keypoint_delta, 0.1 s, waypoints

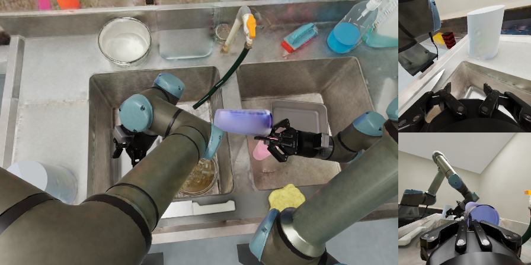R 203 762 245, -97 -25 8, 11 -14 98, 6. L -194 840 164, -48 69 -54, -59 20 78, 88. Camera 1175, 4 95 32, 100 -4 0

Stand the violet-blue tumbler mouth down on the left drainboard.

R499501499501497507500499495 L592440541587559565546554541
